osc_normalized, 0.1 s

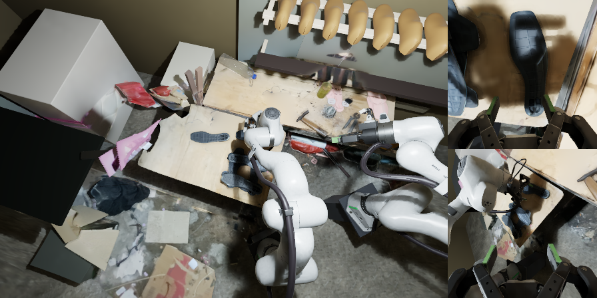R 400 -155 392, 36 60 -72, -1 -77 -64, 86. L 619 57 78, -2 0 -100, 83 -56 -2, 74. Camera 380 416 1349, 20 -10 -98, -43 -90 0

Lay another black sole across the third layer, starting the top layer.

[0.000, 0.000, 0.000, 0.000, 0.000, 0.000, -0.99, 0.016, -0.017, -0.068, -0.007, -0.005, 0.003, -0.73]
